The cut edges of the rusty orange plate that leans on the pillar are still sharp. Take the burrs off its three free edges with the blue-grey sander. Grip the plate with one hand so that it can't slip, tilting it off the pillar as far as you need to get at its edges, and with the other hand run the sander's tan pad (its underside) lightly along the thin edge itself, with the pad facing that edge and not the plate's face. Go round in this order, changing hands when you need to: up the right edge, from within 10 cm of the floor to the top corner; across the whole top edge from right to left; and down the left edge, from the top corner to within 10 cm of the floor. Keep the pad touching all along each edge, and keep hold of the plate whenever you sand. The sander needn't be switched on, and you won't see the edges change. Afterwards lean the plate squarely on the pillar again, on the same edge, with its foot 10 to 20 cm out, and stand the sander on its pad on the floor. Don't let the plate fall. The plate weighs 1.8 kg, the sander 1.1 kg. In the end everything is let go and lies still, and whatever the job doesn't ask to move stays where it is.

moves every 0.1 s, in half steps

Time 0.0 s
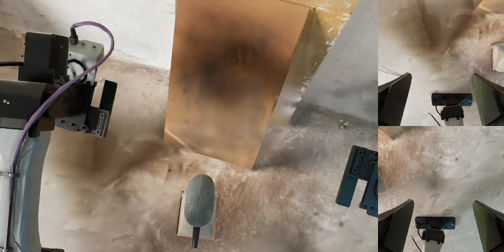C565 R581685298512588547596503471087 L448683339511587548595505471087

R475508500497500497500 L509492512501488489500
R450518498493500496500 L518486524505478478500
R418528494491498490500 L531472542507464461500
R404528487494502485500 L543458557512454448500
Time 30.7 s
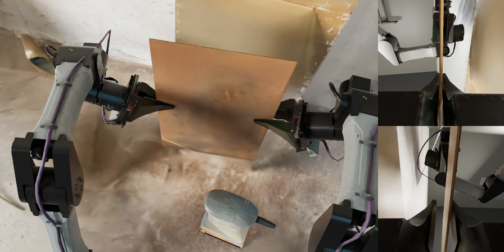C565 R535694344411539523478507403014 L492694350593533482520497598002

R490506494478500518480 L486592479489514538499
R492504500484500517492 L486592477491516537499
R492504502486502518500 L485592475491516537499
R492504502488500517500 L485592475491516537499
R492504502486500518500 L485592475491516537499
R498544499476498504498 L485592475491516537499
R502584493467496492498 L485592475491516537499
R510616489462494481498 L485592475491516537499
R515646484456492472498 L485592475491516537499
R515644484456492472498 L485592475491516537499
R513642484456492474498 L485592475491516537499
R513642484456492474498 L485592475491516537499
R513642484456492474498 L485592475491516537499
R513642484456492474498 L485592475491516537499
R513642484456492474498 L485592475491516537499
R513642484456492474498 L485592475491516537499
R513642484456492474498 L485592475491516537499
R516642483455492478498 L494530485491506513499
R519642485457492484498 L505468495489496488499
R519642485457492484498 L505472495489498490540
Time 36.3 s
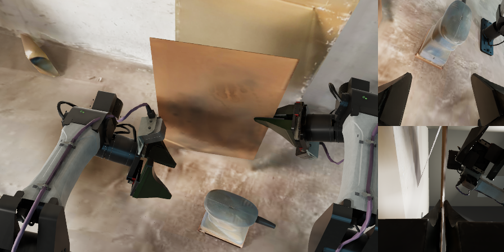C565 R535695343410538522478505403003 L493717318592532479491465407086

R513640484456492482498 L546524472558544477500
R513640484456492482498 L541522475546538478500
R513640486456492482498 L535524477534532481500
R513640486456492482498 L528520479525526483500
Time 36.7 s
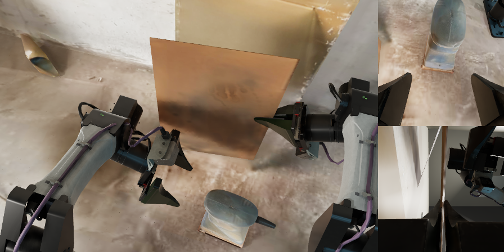C565 R535695343410538522478505403003 L499720316589532468470490405086

R513640484456492482498 L524514480517520485500
R513640484456492482498 L515510484510512489500
R513640484456492482498 L509504485502508491500
R513640484456492482498 L505502486499504494500
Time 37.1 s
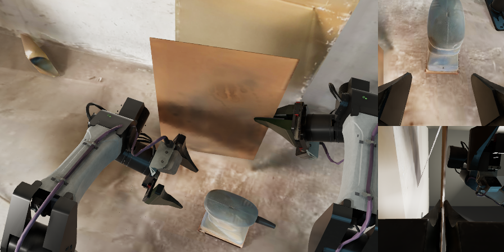C565 R535695343410538522478505403003 L501722315588532466464499407086

R513640484456492482498 L504502484495504495500
R513640484456492482498 L504500484493502496500
R513640484456492482498 L504500484493502496500
R513640486456492482498 L504500484493502496500
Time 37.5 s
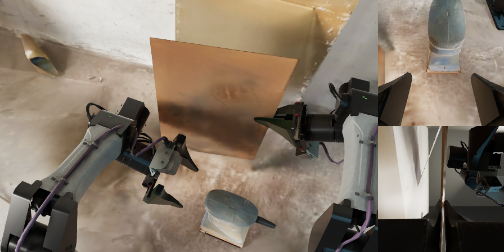C565 R535695343410538522478505403003 L501722316589531466464500407086

R513640486456492482498 L502500483491502496500
R513640484456492482498 L502500483491502496500
R513640484456492482498 L504500483491502496500
R513640484456492482498 L504500483491502496500
R513640484456492482498 L504500483491502496500
R513640484456492482498 L502500483491502496500
R513640484456492482498 L502500483491502496500
R513640484456492482498 L504500483491502496500
R513640484456492482498 L504500483491502496500
R513640484456492482498 L504500483491502496500
R513640486456492482498 L502500483489502497500
R513640484456492482498 L502500483491502496500
R513640484456492482498 L504500483491502496500
R513640484456492482498 L504500483489502497500
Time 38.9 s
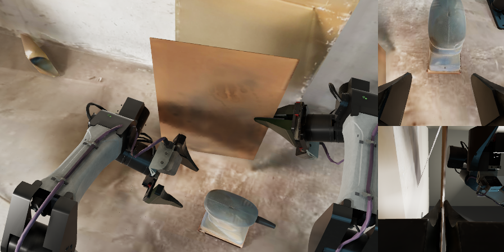C565 R535695343410538522478505403003 L501722316589531466464501407086

R513640484456492482498 L502500483489502497500
R513640484456492482498 L502500483489502497500
R513640484456492482498 L502500483489502497500
R513640484456492482498 L503500481489502497500
R513640486456492482498 L501498481489502497500
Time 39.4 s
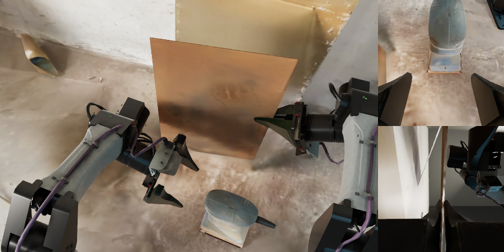C565 R535695343410538522478505403003 L502722316589531466463501407086

R513640486456492482498 L501500481489502499500
R513640484456492482498 L502500483489502499500
R513640486456492482498 L501500481489502499500
R513634486457492486498 L506508476485500498500
R514628488460494489498 L513516470480500495500
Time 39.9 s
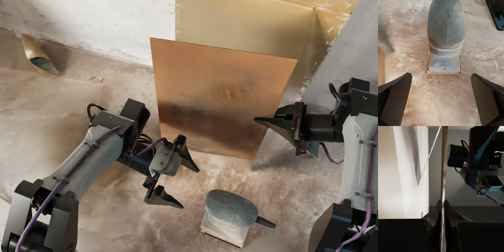C565 R535695343410538522478505403003 L502723315589530465463500407086

R512628489460494489498 L521522468483500490500
R512628489460494489498 L528516472490500484500
R512628489460494487498 L533508477495500481500
R512628489460494487498 L536498481501502479500
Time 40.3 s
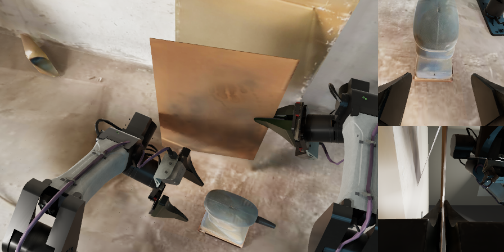C565 R535695343410537522478505403003 L505729309589524462463493407086

R514628488460494487498 L536490487505502478500
R512628489460494487498 L535492491503502479500
R512628489460494487498 L533496492501500481500
R514628490460494487498 L531496492502502483500
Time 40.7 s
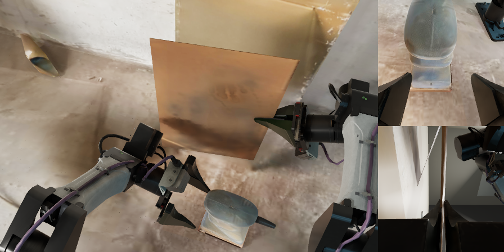C565 R535695343410537522478505403002 L509733306590518462462493408086

R514628490459494486498 L532498496501502487500
R512628491459494486498 L533502500501502489500
R514628490459494486498 L533512500498498492500
R514628490459494486498 L532524498497496497500
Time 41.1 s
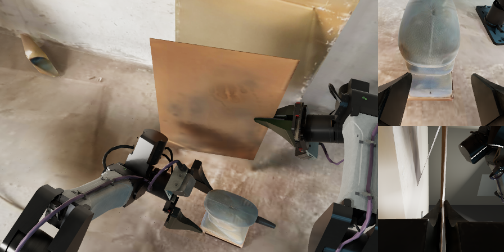C565 R535695343410537522478505403002 L513736304591515461462493408086

R512628491459494486498 L535520501
R512628491459494486498 L537514499500496498500
R514628490459494486498 L537508493
R514628490459494486498 L535508493499496496500
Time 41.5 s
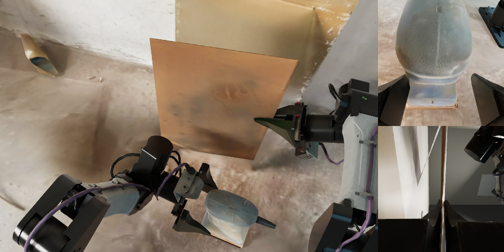C565 R535695343410537522478505403002 L518739303591513461462492408086

R512628491459494486498 L535504493501494496500
R514628490459494486498 L533504494501494498500
R514628490459494486498 L532498496501494498500
R514628490459494486498 L530496497503494497500
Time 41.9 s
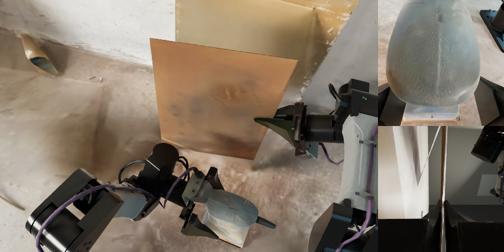C565 R535695343410537522478505403002 L522740302591512461461492408086

R512628491459494486498 L522494507507494496500
R512628491459494486498 L516488513511494493500
R514628490459494486498 L510488516509494494460
R514628490459494486498 L510490514507494496460
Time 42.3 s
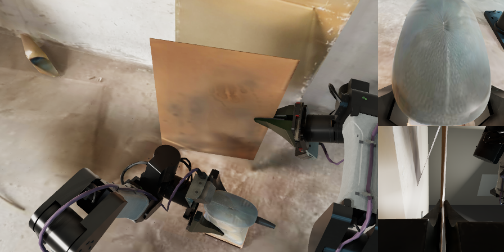C565 R535695343410537522478505403002 L524739303592512463464495407067

R514628490459494486498 L506490507505498497460
R514628490459494486498 L504492499501502498460
R512628491459494486498 L504492499501502498460
R514628490459494486498 L504492499501502498460
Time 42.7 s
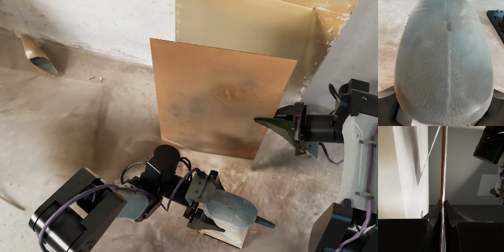C565 R535695343410537522478505403002 L524739303592512464464496407063

R512628491459494486498 L510454499506504490490
R512628491459494486498 L515416500511506485490
R514628490459494486498 L519370503521508476490
R512628491459494486498 L522326507531512467490
R514628490459494486498 L523280509545512458490
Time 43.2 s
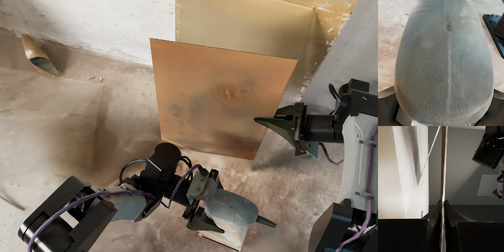C565 R535695343410537522478505403002 L524735302592514464465491407063

R514628490459494486498 L522244513557512447490
R505630486460490489498 L509234504557508448490
R498632482461488491498 L496240493550502454490
R496624476467488490498 L485240481544496460490
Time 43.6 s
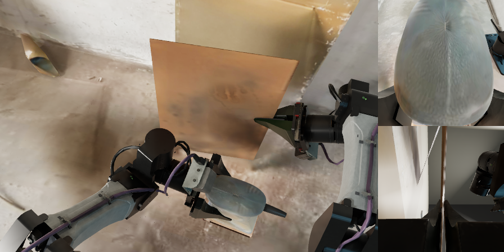C565 R534695343409536522478505403002 L525709304594508466465507407063

R499618471470488489498 L480234476542488461490
R502614468474488486498 L482218476541480459490
R503612464475486484498 L482202476544472454490
R503612462477486481498 L480192470543468450490
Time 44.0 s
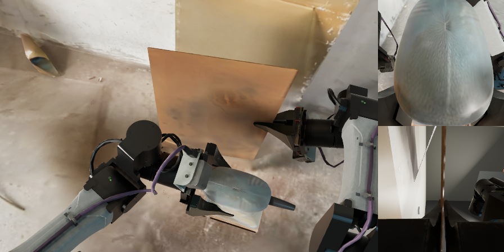C565 R534695341408533522479508402002 L523683301596506472472512405063

R504612460477486481498 L475188467540466447490
R504610458479488481498 L477194467531466445490
R504610458479490481498 L480198468525468444490
R503610462479492481499 L480202468518470442490
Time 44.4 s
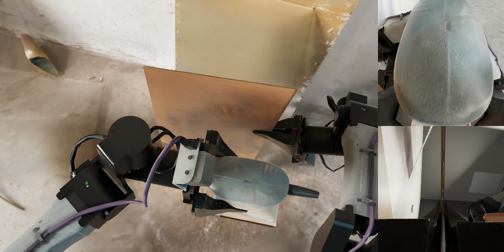C565 R533695336408532522481515403002 L525657296598502482482513402063

R504608466477492481499 L481202468516472440490
R504606474473494482499 L476198471514472434490
R505606478471494483499 L465192474515468430490
R504604483469494483499 L449182486519460421490
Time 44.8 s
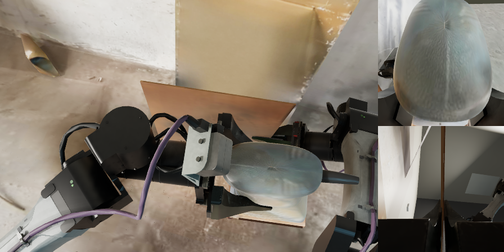C565 R533696333408532523482519403002 L530633292599497489489508401062

R505604486467494484499 L435168496526454413490
R505604488465494484499 L417166521536438406490
R505604488465494484499 L404168543543426402490
R505604488465494484499 L392206562542412407490
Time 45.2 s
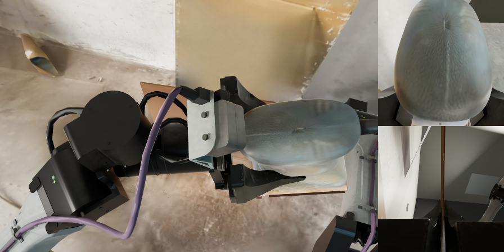C565 R533696333408532523482519403002 L532608297598484507510514401062

R505604488465494484499 L383240575540404414490
R507604488465494484499 L384296571531408426490
R507604488465494484499 L384332562523414436490
R505604486465494484499 L372344539521428435490
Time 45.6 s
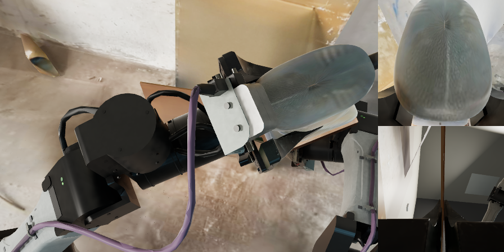C565 R533696333408532523482519403002 L534604308591483539542522412063

R505604488465494484499 L358336517522442431490
R505604488465494484499 L350314501526458421490
R505604488465494484499 L335280484531472410490
R505604486465494484499 L321242469536480398490
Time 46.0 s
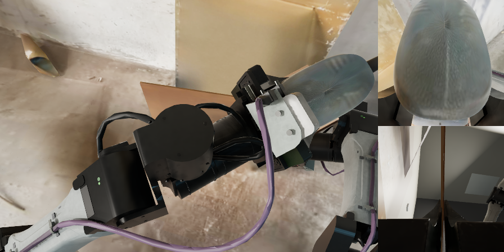C565 R533696333408532523482519403002 L538618314586498551550528418062

R505604488465494484499 L314220458539484393490
R505604488465494484499 L314208456540486391490
R507604488465494484499 L320212457540486391490
R505604488465494484499 L329220459539488393490
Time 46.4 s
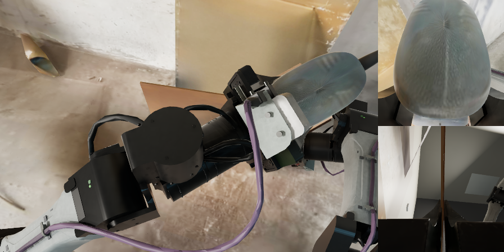C565 R533696333408532523482519403002 L535616314585495553552528419062

R505604488465494484499 L335226459538488396490
R505604488465494484499 L337232461538488396490
R507604488465494484499 L337232461538488398490
R505604486465494484499 L337232461538488398490
R505604488465494484499 L337234459538490398490
R505604488465494484499 L337234459536490398490
R505604488465494484499 L343234465538488396490
R505604488465494484499 L347234473539484393490
R505604488465494484499 L352236479540482391490
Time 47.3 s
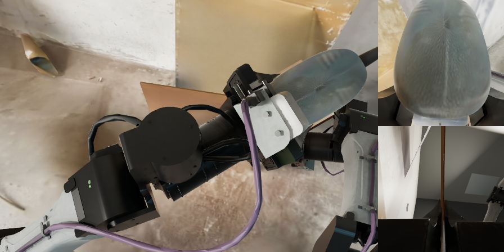C565 R533696333408532523482519403002 L535615314585493553553528420062

R505604488465494484499 L357242482543482392490
R505604488465494484499 L360246486541480393490
R507604488465494484499 L361248488541480395490
R507604488465494484499 L359254488540480397490
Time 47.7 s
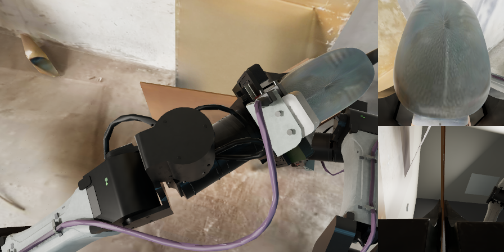C565 R533696333408532523482519403002 L538617316584492554554528421062

R505604488465494484499 L357262491539480401490
R505604488465494484499 L369286496536478413490
R505604488465494484499 L378306500530478422490
R505604488465494484499 L367314505527474429490
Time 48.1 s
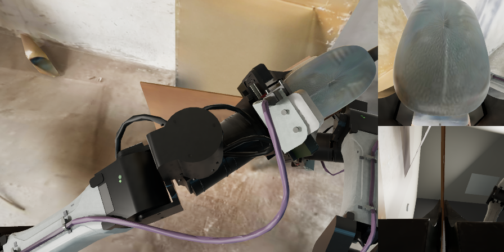C565 R533696333408532524482519403002 L540619318583491555556529422062

R505604488465494484499 L360334519524466438490
R507604488465494484499 L339334524524460438490
R507604486465494484499 L318334530524454440490
R505604486465494484499 L305336529524450440490
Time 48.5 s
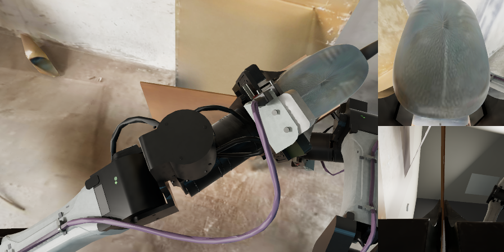C565 R533696333408532524482519403002 L537619319582489557557527423062

R505604488465494484499 L299338528524450440490
R505604486465494484499 L302340523524450440490
R505604486465494484499 L311344519525454442490
R505604486467494484499 L319346511525458442490
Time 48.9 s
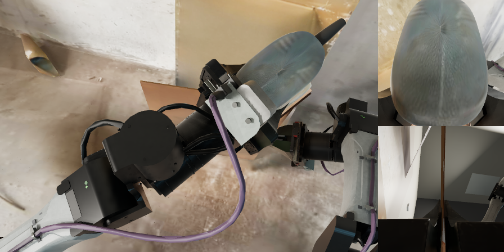C565 R533696334408532524482519403002 L526618322576487564565526428062

R505604486467494484499 L326348505527462442490
R507604486465494484499 L329350500527464442490
R505604486465494484499 L328350498528466441490
R507604486465494484499 L332350495528466441490
